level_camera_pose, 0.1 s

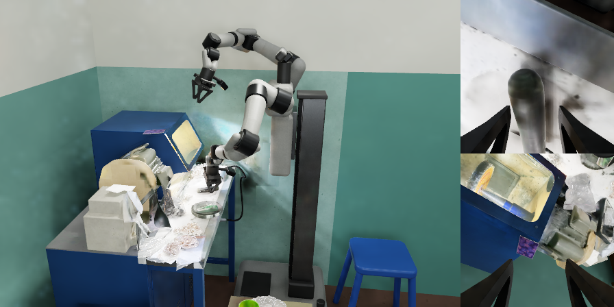R -140 373 1705, -39 92 -4, 43 14 -89, 48. L -93 815 1755, -11 98 18, 24 21 -95, 43. Camera 834, 0 34 94, 100 0 0
R465593676461592496543514411048 L477704689489598518524521405043

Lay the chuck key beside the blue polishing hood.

R465593676461592495543514411049 L476703689489597520524522405045
